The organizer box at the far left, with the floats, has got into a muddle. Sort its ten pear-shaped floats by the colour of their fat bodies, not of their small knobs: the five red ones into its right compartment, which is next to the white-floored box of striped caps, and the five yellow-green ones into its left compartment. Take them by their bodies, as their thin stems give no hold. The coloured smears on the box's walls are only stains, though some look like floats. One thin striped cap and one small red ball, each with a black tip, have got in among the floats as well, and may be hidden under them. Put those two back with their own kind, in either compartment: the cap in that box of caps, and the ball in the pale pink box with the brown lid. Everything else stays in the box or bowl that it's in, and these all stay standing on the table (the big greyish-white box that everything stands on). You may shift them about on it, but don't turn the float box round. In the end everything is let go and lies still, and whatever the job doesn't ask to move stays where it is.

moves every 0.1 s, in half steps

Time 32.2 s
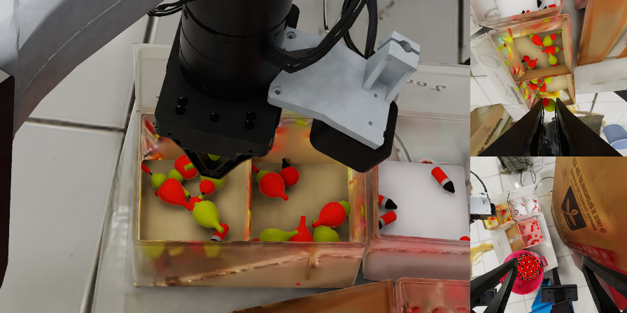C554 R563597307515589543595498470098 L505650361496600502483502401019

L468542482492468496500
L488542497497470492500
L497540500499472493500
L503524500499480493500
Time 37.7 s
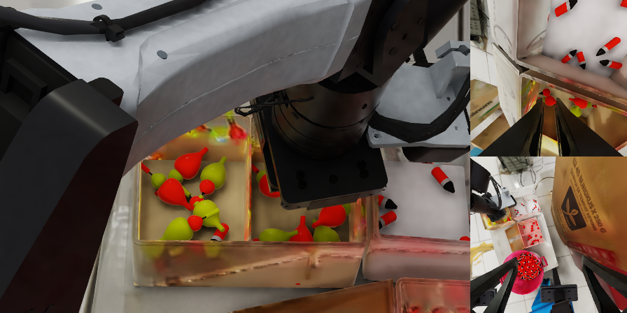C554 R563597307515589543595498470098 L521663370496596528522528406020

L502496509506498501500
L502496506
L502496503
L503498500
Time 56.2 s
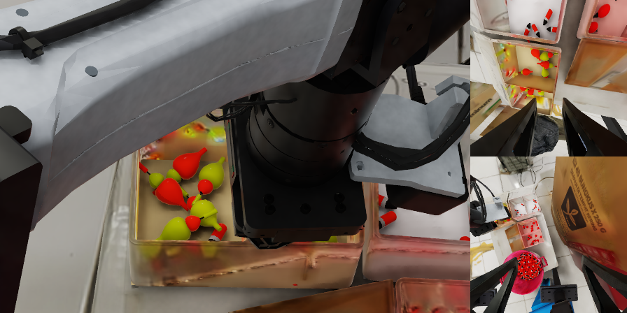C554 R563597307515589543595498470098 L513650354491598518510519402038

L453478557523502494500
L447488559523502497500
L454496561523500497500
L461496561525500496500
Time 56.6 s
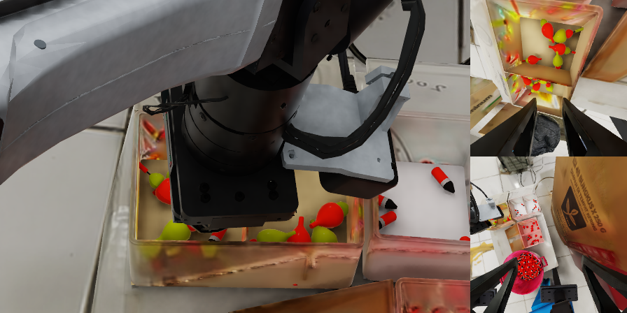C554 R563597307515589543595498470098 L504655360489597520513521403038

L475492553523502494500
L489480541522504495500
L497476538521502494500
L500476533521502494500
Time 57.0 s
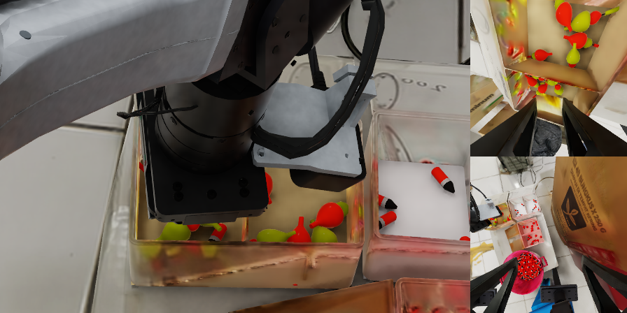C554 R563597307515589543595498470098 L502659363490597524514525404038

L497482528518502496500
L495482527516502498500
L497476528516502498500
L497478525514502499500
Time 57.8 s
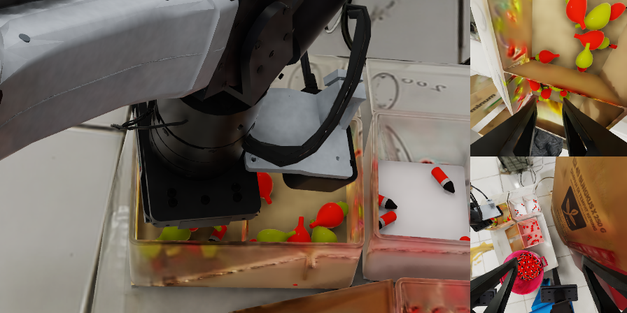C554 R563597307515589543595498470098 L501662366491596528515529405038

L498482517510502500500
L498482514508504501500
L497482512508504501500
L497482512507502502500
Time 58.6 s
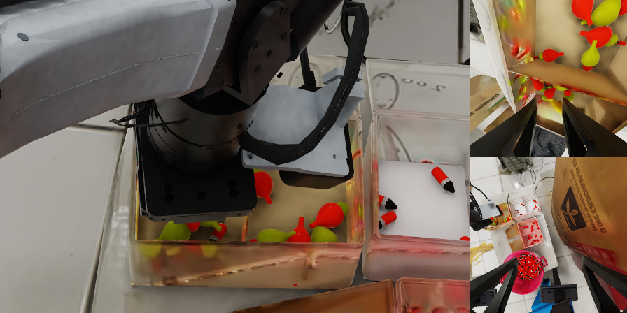C554 R563597307515589543595498470098 L501662367490595530512531406038

L502484506
L502486503
L502486503
L502492503
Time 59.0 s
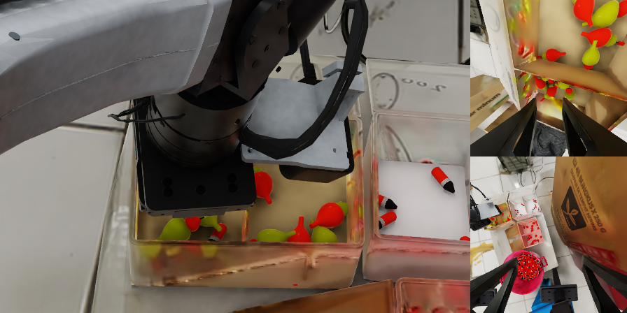C554 R563597307515589543595498470098 L501660367491595531513532406038

L501496502
hold
hold
L500502503503498498500
L497504502506498498500
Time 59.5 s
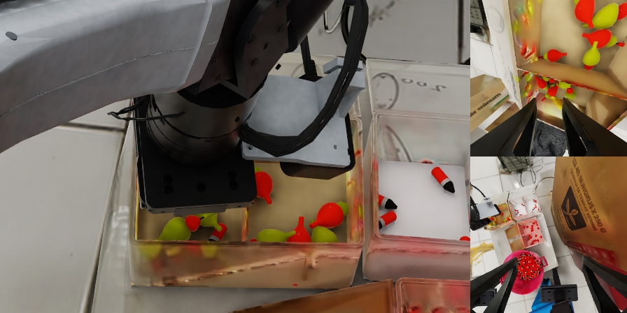C554 R563597307515589543595498470098 L501660368492594532513533406038

L496506501508498497500
L490508497508498497500
L492512499508498497500
L491512502509498498500
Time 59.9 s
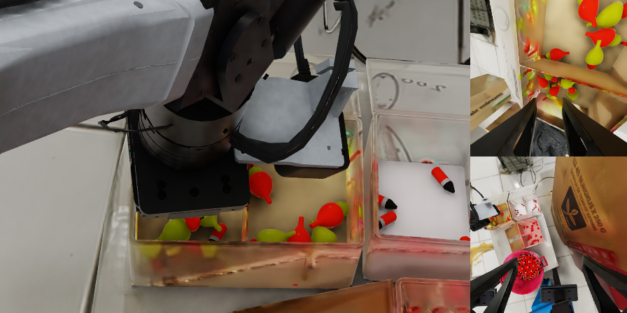C554 R563597307515589543595498470098 L500660368494593536514536408038

L494512502
L497510500
L497508500
L498508497
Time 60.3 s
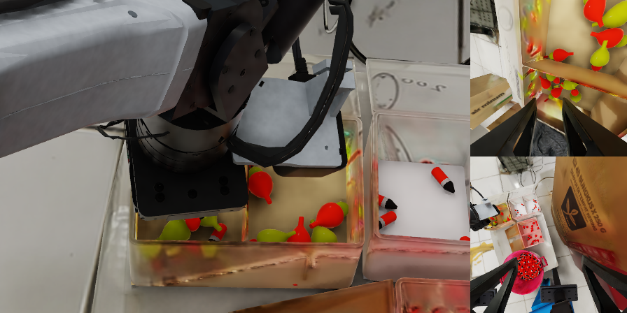C554 R563597307515589543595498470098 L500660369494592538515539409038

L495508494
L495508494
L496504495
hold
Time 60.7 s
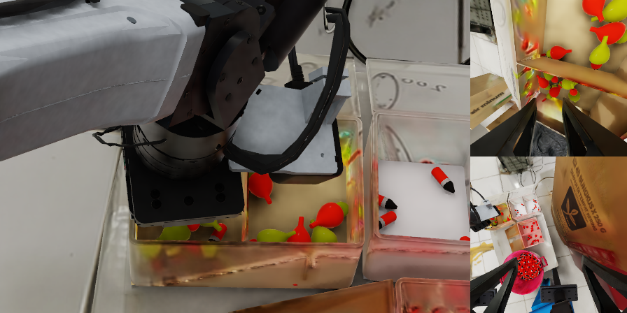C554 R563597307515589543595498470098 L499661368494592538515538409038

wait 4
L500510503
L501518507
L501520507
L499526508
L498532507
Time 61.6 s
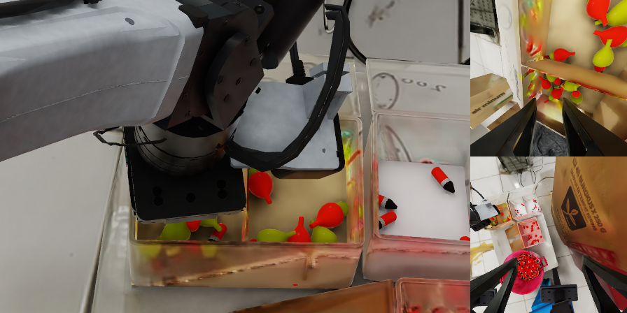C554 R563597307515589543595498470098 L500661369495592540515540410038

L496536508
L495540507494500502500
L497546505492500503500
L497550502491500505500
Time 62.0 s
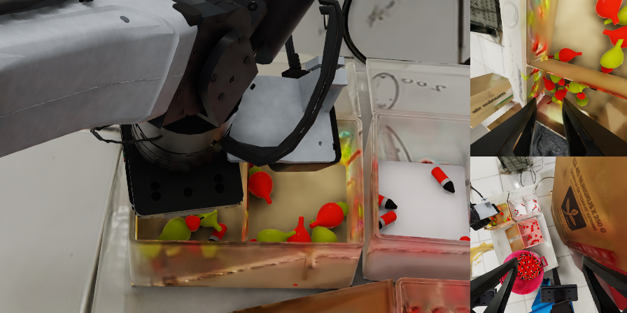C554 R563597307515589543595498470098 L499662371495591541516541410038

L498550501491500505500
L498542501492502503500
L500534503494502502500
L500532500494502502500
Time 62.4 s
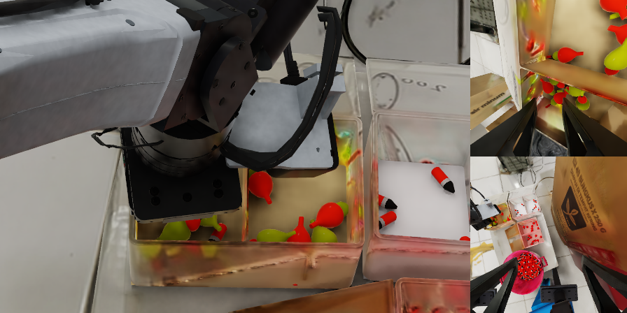C554 R563597307515589543595498470098 L499664371495591540516540410038

L499532498494500502500
L500532497492500503495
L500532497492500503495
L500530497492502503493
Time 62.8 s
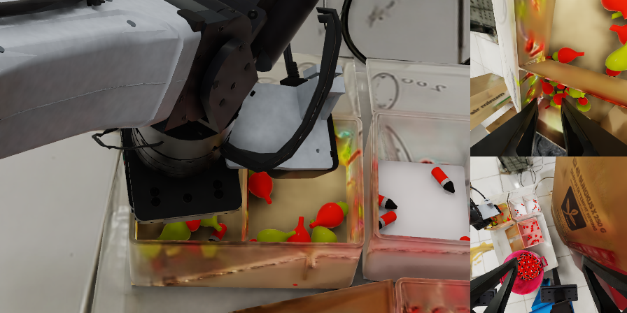C554 R563597307515589543595498470098 L499664371494592540516540410034

L500528497494502502493
L499526496494500502493
L498526497494500502493
L498524497494500502493
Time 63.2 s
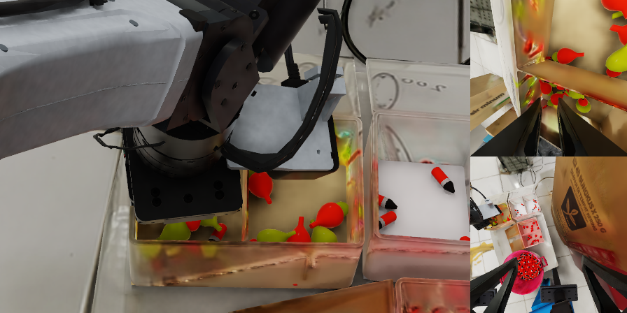C554 R563597307515589543595498470098 L499665371494592540516540410024

L498524497494500502493
L498522497495500504493
L498520497497500502493
L496520498497500502493
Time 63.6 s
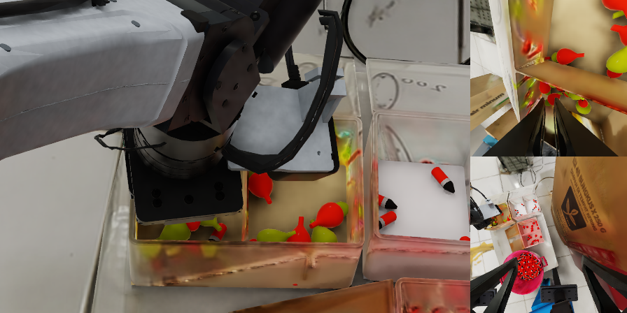C554 R563597307515589543595498470098 L500665371494592539516540410014

L498520497496500501494
L498520497496500501495
L498518497497500502495
L496516498497500502495
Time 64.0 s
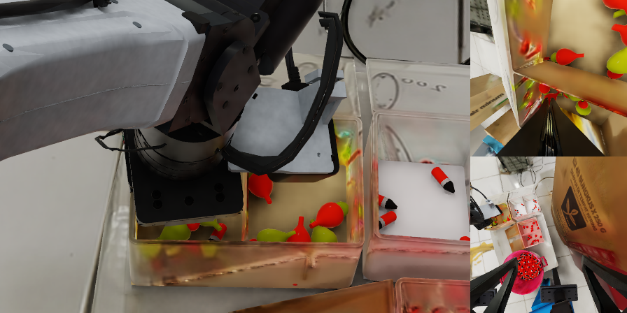C554 R563597307515589543595498470098 L500665372494592539515540410003

L496516498497500502495
L496516495
L495516494
L495516494
L495516494
L495516494496500501506
L495516494
L495516494
L495516494
L495516494
L495516494
L495516494
L495516494
L495516494
L495516494
L495516494
L495516494
L495516494
L497506490
L496496485
L498482478494500502519
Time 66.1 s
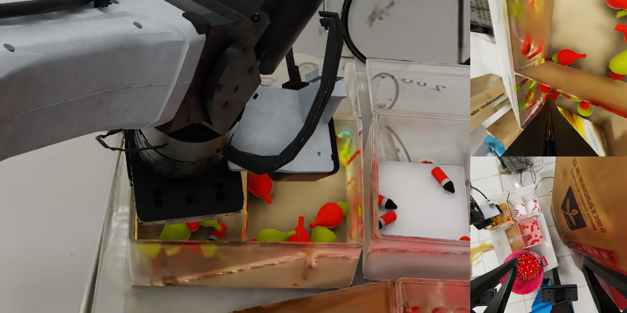C554 R563597307515589543595498470098 L500665372494591540515540410003

L499466473494500502519
L499460470494500502535
L498454471497498500523
L504450482502498496512
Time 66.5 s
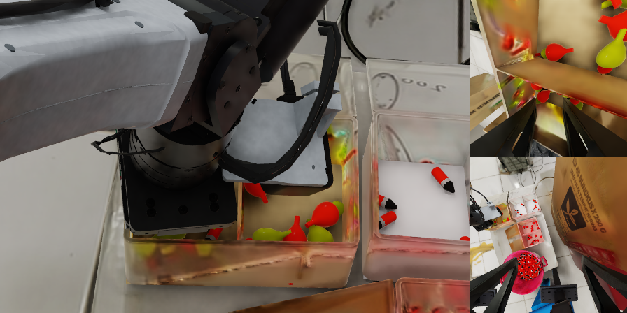C554 R563597307515589543595498470098 L498666369492593535514536408040

L505448491505498496500
L505448493506498495500
L506448495506498495500
L508446497508498494500
L508446497508498494500
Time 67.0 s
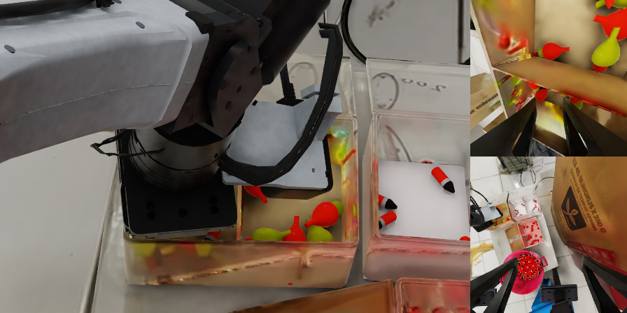C554 R563597307515589543595498470098 L498665368491593535514535408040

L509450498508498494500
L507460502506498495500
L505480503
L504494505
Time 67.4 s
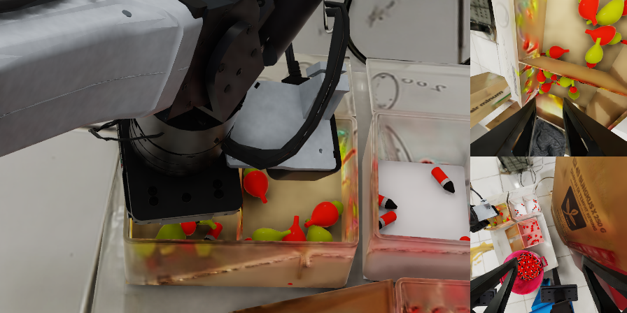C554 R563597307515589543595498470098 L499660367493593537516537409040

L502500503
L501500504
L501500504
hold
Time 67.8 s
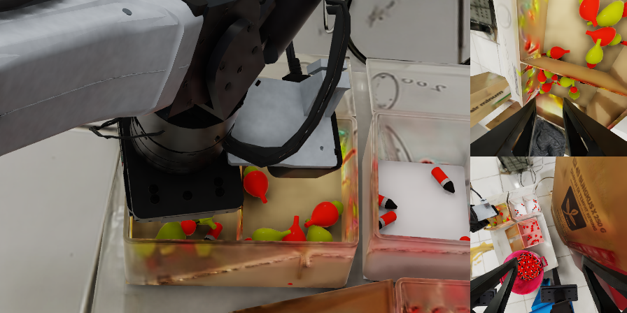C554 R563597307515589543595498470098 L499659368493593537516538409040

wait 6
L500492497500498500500
L501482492500494497500
L501480489498478494500
L501480489497464490500
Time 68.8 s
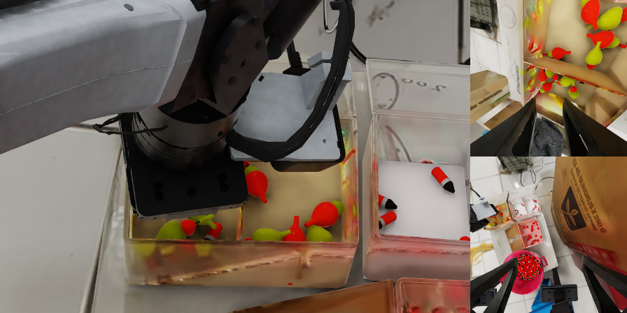C554 R563597307515589543595498470098 L499658368493593537521537410040

L500478490497454487495
L497486490496448488495
L493496485494444489495
L495502484493442491500
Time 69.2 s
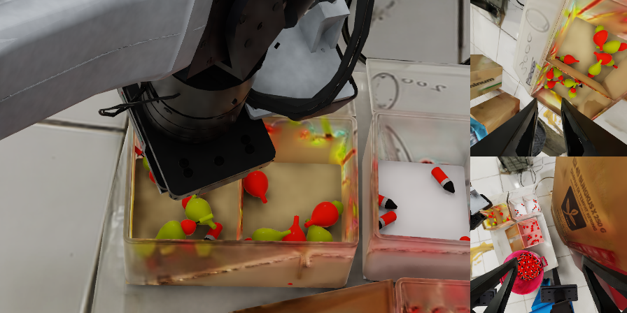C554 R563597307515589543595498470098 L501652368492593536544536418035

L494510482491442492500
L494514482489442493500
L492514483489442493495
L493512485491442495495
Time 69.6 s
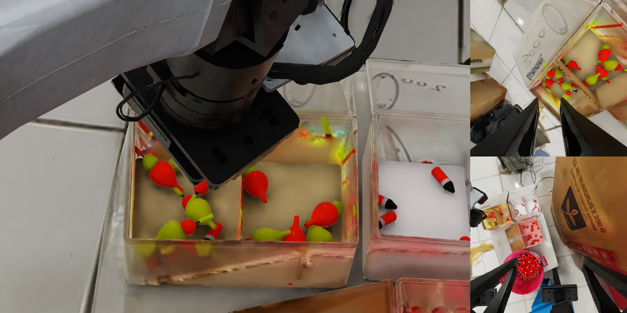C554 R563597307515589543595498470098 L501651368489594532567531432031

L493512485491442495495
L493512485492442496500
L493514488493442498500
L493516488493440498500
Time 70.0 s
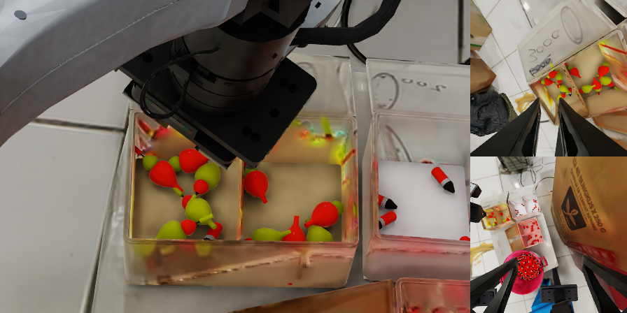C554 R563597307515589543595498470098 L502649369486595528584527453028

L494518489494440499500
L493518491494440499500
L491520489493442501500
L490522490494442502500
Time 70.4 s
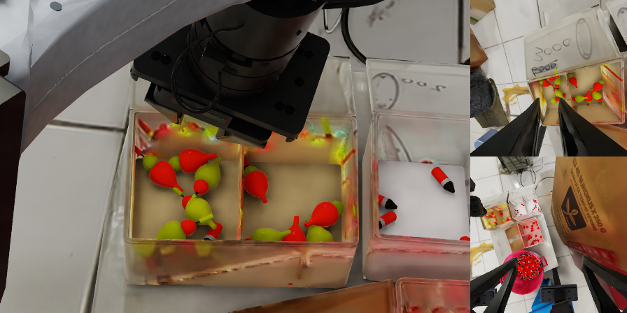C554 R563597307515589543595498470098 L504649370483595525595523478028

L487524490494444502500
L486528488495444504500
L483528485495448504500
L482528486497450505500
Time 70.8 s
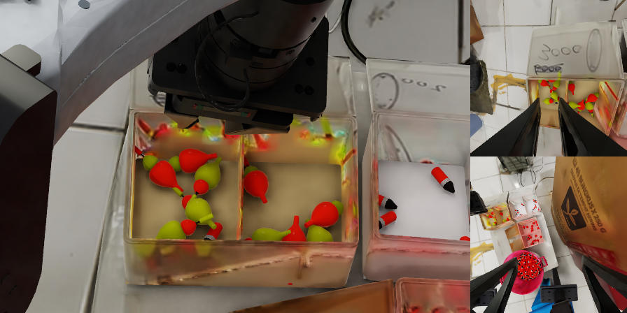C554 R563597307515589543595498470098 L504650371480596521598520502028

L480532488495466507500
L480534490495478509500
L478536492493488511500
L478534492493492511500
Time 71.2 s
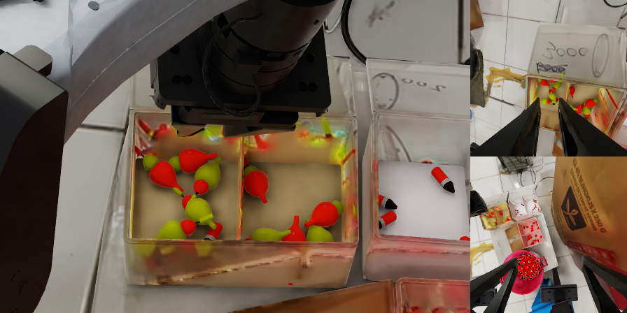C554 R563597307515589543595498470098 L504651371479596520597519513028

L480532490493496511500
L480530490493496511500
L481530489493496511500
L481530492493496511500
L483530491493498511500
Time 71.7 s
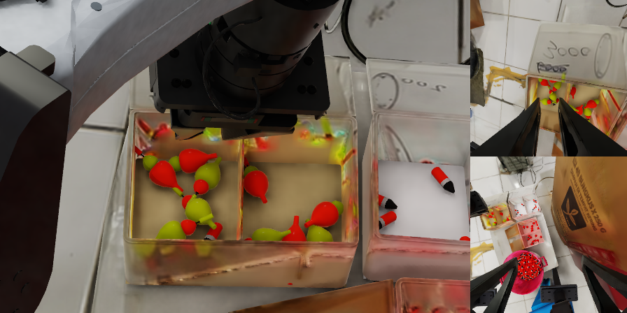C554 R563597307515589543595498470098 L504652370478596519597520514028

L483526491492498509500
L488520491495500507500
L492508496
L496500498
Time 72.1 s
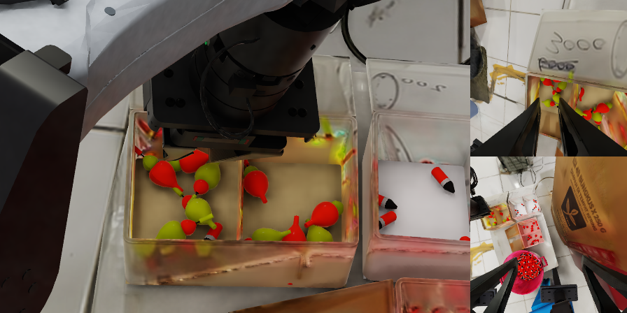C554 R563597307515589543595498470098 L502656369474595516596524513028

L501494502
L501494502
L501494502
L501494502
L501494502
L501494502
L501494502
L501494502
L501494502
L495506504497502500500
L491514507494502499500
L491516507494502499500
L488522507492502499500
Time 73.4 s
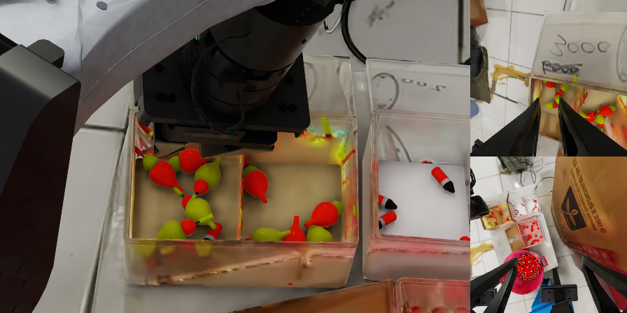C554 R563597307515589543595498470098 L500656370474595516596524513028

L492528506490504500500
L494532505490506500500
L495534504487506500500
L498530501489504499500
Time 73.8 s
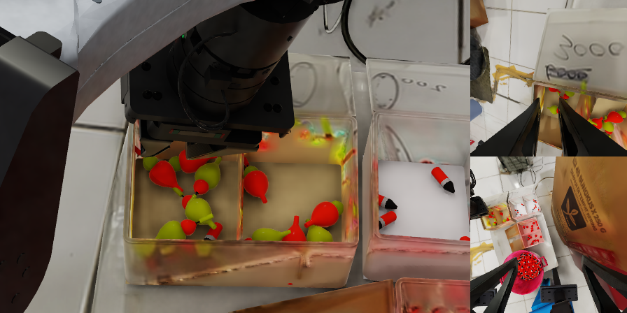C554 R563597307515589543595498470098 L498658371473595514596526512028

L501530502490504497500
L502530499493504498500
L503526498493504498500
L503526498493502498500
